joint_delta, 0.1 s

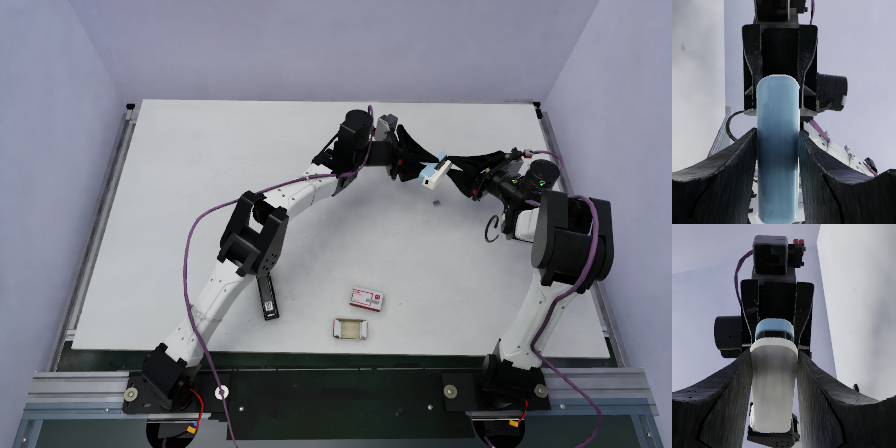R joints -14 116 50 59 -57 97, 454 -260 143, 74 67 -7, -19 10 -98, 31. L joints -38 156 134 13 47 -94, 454 -210 148, 11 -99 -12, 19 -10 98, 28. Camera -173 3 946, 51 0 -86, 0 -100 0

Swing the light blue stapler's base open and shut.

R505513507535475508539 L504504507503532512472
